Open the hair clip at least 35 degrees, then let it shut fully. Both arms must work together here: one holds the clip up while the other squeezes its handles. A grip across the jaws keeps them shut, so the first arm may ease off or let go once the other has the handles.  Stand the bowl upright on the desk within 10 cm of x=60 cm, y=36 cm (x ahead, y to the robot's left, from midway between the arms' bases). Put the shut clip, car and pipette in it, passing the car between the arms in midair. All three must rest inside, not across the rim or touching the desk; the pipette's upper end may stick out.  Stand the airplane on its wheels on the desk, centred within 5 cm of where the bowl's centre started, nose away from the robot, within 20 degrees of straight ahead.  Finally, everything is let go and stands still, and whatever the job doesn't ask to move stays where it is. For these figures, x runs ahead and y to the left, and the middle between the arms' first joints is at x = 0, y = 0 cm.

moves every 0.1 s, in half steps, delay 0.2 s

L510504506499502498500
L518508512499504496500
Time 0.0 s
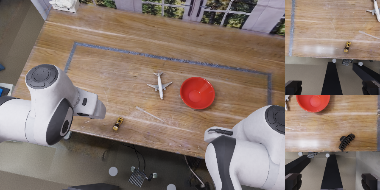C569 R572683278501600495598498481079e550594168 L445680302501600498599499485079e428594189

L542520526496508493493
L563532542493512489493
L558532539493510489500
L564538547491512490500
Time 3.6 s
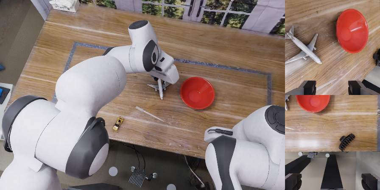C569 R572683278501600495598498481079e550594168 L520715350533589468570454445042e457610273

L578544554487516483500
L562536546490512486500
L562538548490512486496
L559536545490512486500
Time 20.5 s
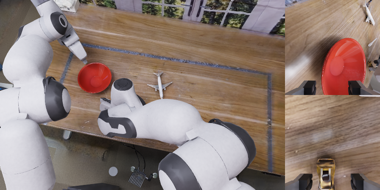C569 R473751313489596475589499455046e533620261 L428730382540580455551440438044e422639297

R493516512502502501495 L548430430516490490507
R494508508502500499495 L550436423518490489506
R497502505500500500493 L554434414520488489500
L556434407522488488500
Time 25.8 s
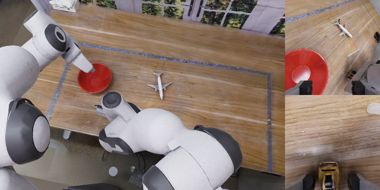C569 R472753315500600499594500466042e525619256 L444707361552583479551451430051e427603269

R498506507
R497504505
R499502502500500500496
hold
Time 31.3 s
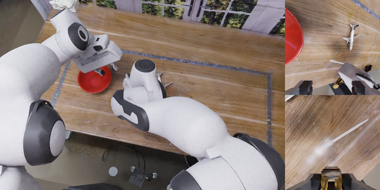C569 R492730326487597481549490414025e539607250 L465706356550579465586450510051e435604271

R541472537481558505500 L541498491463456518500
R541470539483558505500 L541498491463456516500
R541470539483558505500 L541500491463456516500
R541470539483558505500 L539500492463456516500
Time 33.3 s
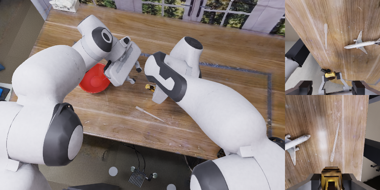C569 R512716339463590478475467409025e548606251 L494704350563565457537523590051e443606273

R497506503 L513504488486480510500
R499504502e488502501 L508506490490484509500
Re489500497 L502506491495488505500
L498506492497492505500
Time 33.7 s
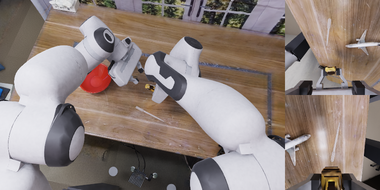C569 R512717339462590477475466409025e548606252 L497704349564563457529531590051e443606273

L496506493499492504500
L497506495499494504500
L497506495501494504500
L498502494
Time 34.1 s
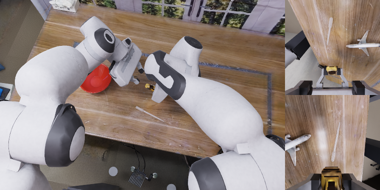C569 R512717340463590477474466410025e547607252 L497704349565563457527533590051e444606273

L500496494
L501492496
L501492496
L499494498
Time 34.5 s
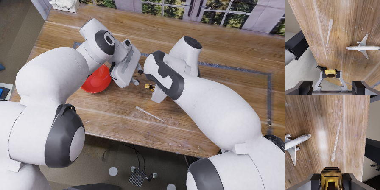C569 R512717340463590477475466409025e547607252 L497706349565564459524534591051e444606273

hold
hold
hold
hold
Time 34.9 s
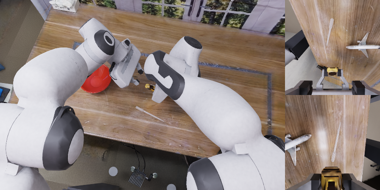C569 R512717340463590477475466409025e547607252 L497704348565564459524533591051e444605271

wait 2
L508506498
L513512495
L528524487501502504500
L537534482
L535532483
L533532485
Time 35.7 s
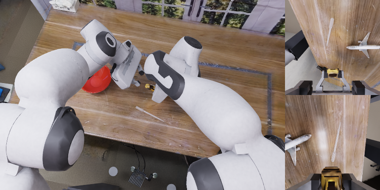C569 R512717340463590477475466409025e547607252 L498706347564565460524533591051e444605271

L528530489499500502500
L523528492
L521524494
L519522495
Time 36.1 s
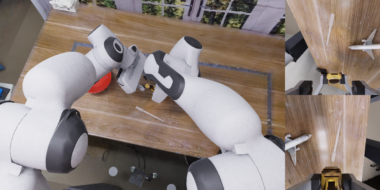C569 R512717340463590477475467409025e547607252 L503710344563566459524533591051e446605271

L514516498
L514516498
L514518498
L516520498
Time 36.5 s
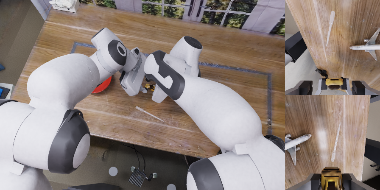C569 R512717340463590477475466409025e547607252 L505712343562567459524533591051e447605271

L514518498
L511514501500500500495
L507510502500500500495
L505508505
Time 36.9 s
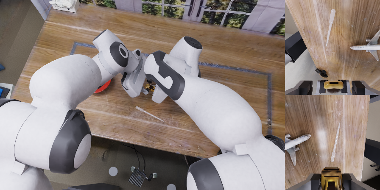C569 R512717339463590477475466409025e547606251 L507713342562567459524533591051e447606272

L505508505500500500505
L505506503
L505506503
L505506503
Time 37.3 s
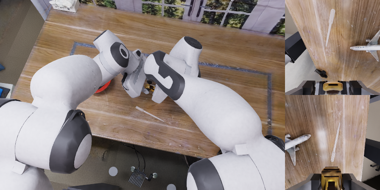C569 R512717339463590477475466409025e547606251 L507714342562567460524533591044e448606272

L503504503500500500495
L502502506500500500495
L502498506500500500495
L502498506
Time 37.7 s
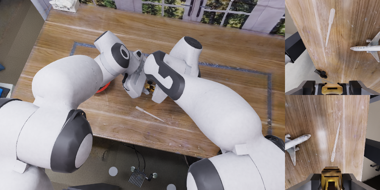C569 R512717339463590477475466409025e547606251 L507715342562567459523534591039e448606272

L501498504
hold
hold
L500500500500500500495
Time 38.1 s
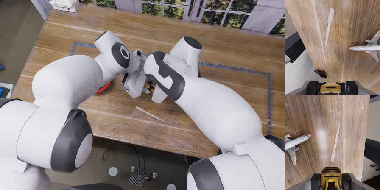C569 R512717339463590477475466409025e547606251 L507715342562567460523533591036e448606272

L500500500500502500495
L500498500500502500495
L498500501500500500493
L498500501500500500495
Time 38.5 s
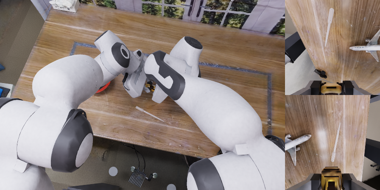C569 R512717339463590477475467409025e547606251 L508715342562567460524533591028e448606272

L498500501500500500493
R497500497 L498500501500500500493
R497498497 L498500501500500500495
R497498497 L498500501500500500495
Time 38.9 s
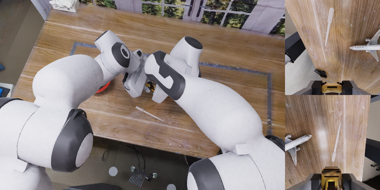C569 R512717340463590477475467409025e547606252 L508715342562567459524533591025e448606272

R497498497 L498500501500500500506
R497498497
R497498497
R497498497
R497500497
R497500497
R497498497
R497498497
R497500497
R497500497
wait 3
R498500499500500500535
R498500499500500500535
R501500502502500499525
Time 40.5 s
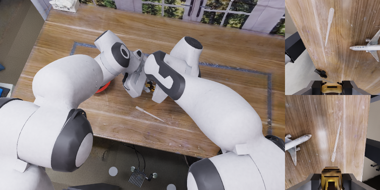C569 R512717339463590477475467409030e547606251 L507715342562567459524534591025e448606272

R510500508
R515502511
R515504511
R511504510
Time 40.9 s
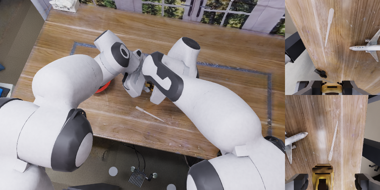C569 R510717338463590476477466409060e547606251 L507715342562567459524533591025e448606273

R506504509
R502504508
R502496508 L496496501
R504490509 L493492504
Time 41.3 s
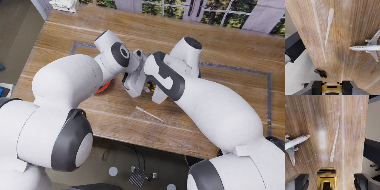C569 R512717339463590477475466409059e547606251 L507715342562567459524533591025e448606273

R513470511 L474490511502500501500
R521450517 L455488518505500503500
R534438512501500498500 L428492525510502506500
R544432503502498493500 L410496528513502509500
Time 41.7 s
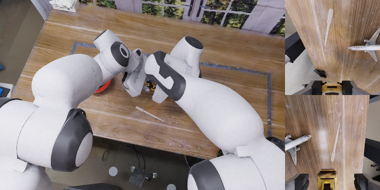C569 R513715339463590478475467409059e547605250 L506714343562567460523533592025e448606273

R547442496502496491500 L415496524512502507500
R553456480504496484500 L412500521515502509500
R559470464505496480500 L412502521517502510500
R564480452506496476500 L410506519520502511500
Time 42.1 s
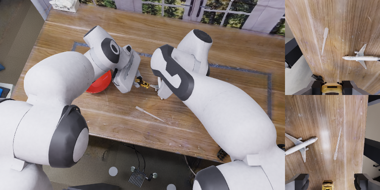C569 R518707342464591482474471408059e549602247 L495715349560571464521529593025e445606273

R550488460506496482500 L432502509515502509500
R550492456509498479500 L429504506515502509500
R554496453512498476500 L423506506515502509500
R564498446515496471500 L411510509517502510500
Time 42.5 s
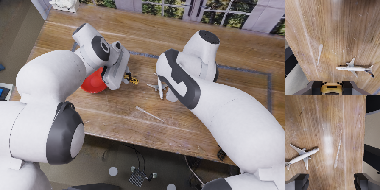C569 R527704338472595484474476407059e550599241 L483717354557577470520523595025e443606274

R548496454513498478500 L428506502513502509500
R540494456511498480500 L426508503513502509500
R535494460510498483500 L422510504515504511500
R539496461511498480500 L413512508518504512500
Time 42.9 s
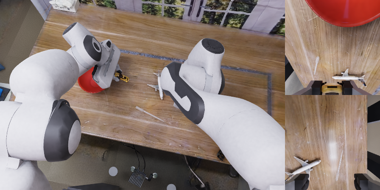C569 R535704332482598489473485405059e552595234 L472719358553581475518518597025e441606274

R529498470508498483500 L430508502513502509500
R517496477505500488500 L429510504512502507500
R505496486502500493500 L423514508515502509500
R500496494 L414518512517502510500
